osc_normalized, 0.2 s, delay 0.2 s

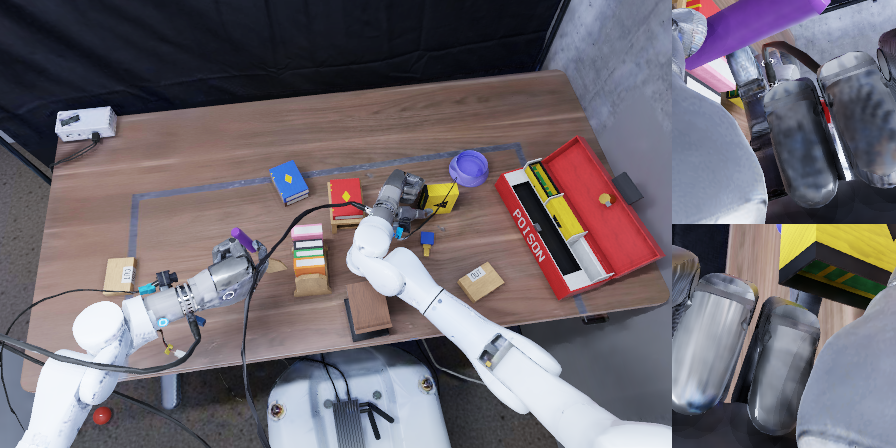R 608 -235 74, 3 -94 -35, -99 1 -11, 53, tips -58 -134 241, -54 -197 241, -25 -147 137, -3 -149 134, 15 -155 126. L 487 184 230, 93 -20 -30, -9 -93 34, 14, tips -67 156 224, -70 181 226, -35 153 129, -16 156 127, 5 164 120. Camera 117 77 1038, 43 -8 -90, -18 -98 0

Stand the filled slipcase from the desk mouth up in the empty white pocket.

[0.003, -0.011, -0.043, 0.008, 0.045, -0.027, -0.16, 0.000, 0.000, 0.000, 0.000, 0.000, 0.000, 0.000, 0.000, 0.000, 0.000, 0.000, 0.000, 0.000, 0.000, 0.000, 0.000, 0.000, 0.000, 0.000, 0.000, 0.000, 1.00, 0.000, 0.000, 0.000, 0.000, 0.000, 0.000, 0.000, 0.000, 0.000, 0.000, 0.000, 0.000, 0.000, 0.000, 0.000]
